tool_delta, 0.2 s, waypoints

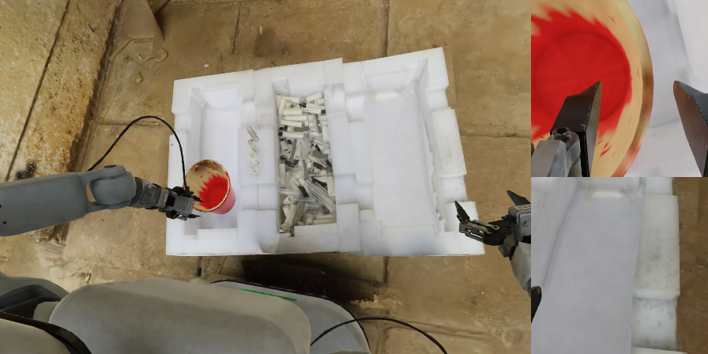R 306 735 126, -12 60 79, 99 -3 17, 101. L -405 896 147, 31 95 -4, -24 3 -97, 41. Camera 1110, -21 95 25, 98 21 0

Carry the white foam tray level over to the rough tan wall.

R522507552493496507500 L505508462501496496515
